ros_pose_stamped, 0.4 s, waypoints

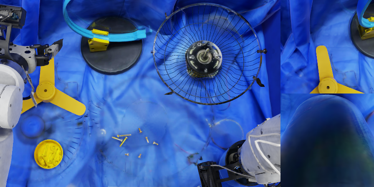R 266 -250 44, 0 -1 -100, 98 18 0, 11. L 553 237 207, 79 -12 -61, -16 -99 -1, 120. Camera 186 4 1022, 27 -1 -96, -3 -100 0
right_pose: {position: {x: 0.2665, y: -0.2505, z: 0.0436}, orientation: {x: 0.642, y: 0.767, z: -0.002, w: 0.002}}
right_gripper: {position: 0.0110}
left_pose: {position: {x: 0.5534, y: 0.2372, z: 0.2068}, orientation: {x: 0.893, y: -0.072, z: 0.442, w: 0.031}}
left_gripper: {position: 0.1202}

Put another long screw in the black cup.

right_pose: {position: {x: 0.2772, y: -0.2206, z: 0.1788}, orientation: {x: 0.722, y: 0.691, z: 0.001, w: 0.003}}
right_gripper: {position: 0.0165}
